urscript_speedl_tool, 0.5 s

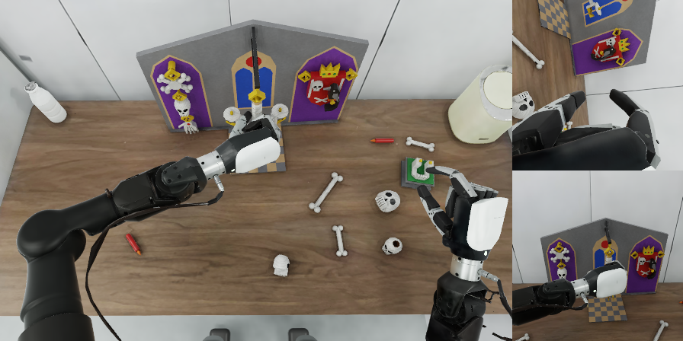R 321 601 249, -42 37 83, 11 -89 45, 31, tips -9 129 179, -6 180 173, -12 129 110, -34 125 105, -51 127 109. L 0 632 412, -7 25 97, 96 26 0, 21, tips 52 135 169, 48 178 163, 41 131 105, 62 128 97, 78 128 96. Camera 849, 0 91 41, 100 0 0

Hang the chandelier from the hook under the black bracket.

speedl(in_tool([0.000, 0.000, 0.000, 0.00, 0.00, 0.00]), a=5) # right
rq_move(161) # right
set_thumb([0.000, 0.000, 0.000]) # right
set_index([0.000, 0.000, 0.000]) # right
set_middle([0.000, 0.000, 0.000]) # right
set_ring([0.000, 0.000, 0.000]) # right
set_little([0.000, 0.000, 0.000]) # right
speedl(in_tool([-0.007, 0.002, 0.002, 0.00, 0.00, 0.00]), a=5) # left
rq_move(255) # left
set_thumb([0.000, 0.000, 0.000]) # left
set_index([0.000, 0.000, 0.000]) # left
set_middle([0.000, 0.000, 0.000]) # left
set_ring([0.000, 0.000, 0.000]) # left
set_little([0.000, 0.000, 0.000]) # left
